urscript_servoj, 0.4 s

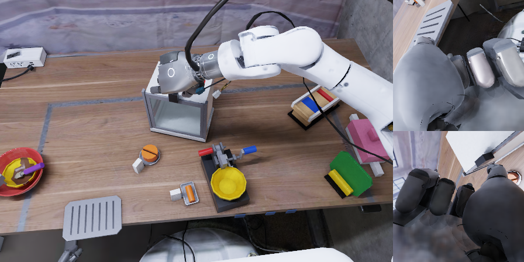R joints 7 -46 -57 -111 -44 36 36, 541 40 289, 53 2 -85, -23 -96 -17, 42, tips -35 -132 249, -32 -184 251, -8 -135 152, 11 -139 143, 32 -146 135. L joints 109 9 -39 -118 -60 55 -14, 234 348 2, 79 -61 0, 0 0 -100, 34, tips -22 145 241, -22 188 241, 0 141 147, 18 145 139, 35 150 128. Camera 36 32 885, 53 -5 -84, -10 -100 0
servoj([0.1201, -0.8021, -0.9967, -1.9444, -0.7723, 0.6330, 0.6263]) # right
rq_move(145) # right
set_thumb([-0.035, -0.132, 0.249]) # right
set_index([-0.032, -0.184, 0.251]) # right
set_middle([-0.008, -0.135, 0.152]) # right
set_ring([0.011, -0.139, 0.143]) # right
set_little([0.032, -0.146, 0.135]) # right
servoj([1.9061, 0.1633, -0.6802, -2.0590, -1.0516, 0.9556, -0.2491]) # left
rq_move(163) # left
set_thumb([-0.022, 0.145, 0.241]) # left
set_index([-0.022, 0.188, 0.241]) # left
set_middle([0.000, 0.141, 0.147]) # left
set_ring([0.018, 0.145, 0.139]) # left
set_little([0.035, 0.150, 0.128]) # left

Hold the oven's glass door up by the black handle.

servoj([0.0935, -0.7641, -1.0312, -1.8466, -0.8877, 0.6515, 0.5229]) # right
rq_move(137) # right
set_middle([-0.009, -0.135, 0.152]) # right
servoj([1.8455, 0.1391, -0.6436, -2.0932, -1.0717, 0.9931, -0.1476]) # left
rq_move(161) # left
